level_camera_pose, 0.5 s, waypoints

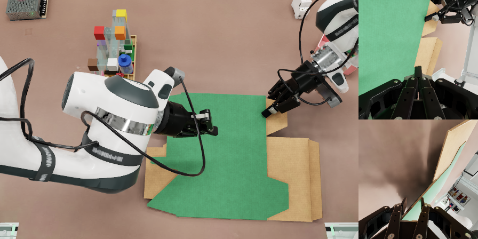R 257 764 361, -69 60 -41, -4 -59 -80, 38. L 89 655 252, 79 62 3, 62 -79 3, 0. Camera 834, 1 92 40, 100 -1 0
R564691340431560459496441420038 L522664313579562503562421503000

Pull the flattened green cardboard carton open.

R586690349437577489502488401008 L522664313579562504562421503000
